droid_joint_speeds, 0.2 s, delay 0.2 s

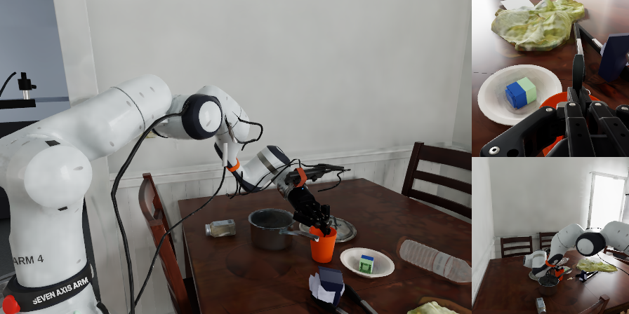R joints 3 66 -3 -64 -53 88 -44, 630 -221 101, -40 -85 -35, -90 43 0, 7. Camera -125 -592 527, 70 67 -24, 69 -73 -3

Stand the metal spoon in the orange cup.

[0.00, 0.01, 0.00, 0.01, 0.00, -0.01, 0.00, 1.00]
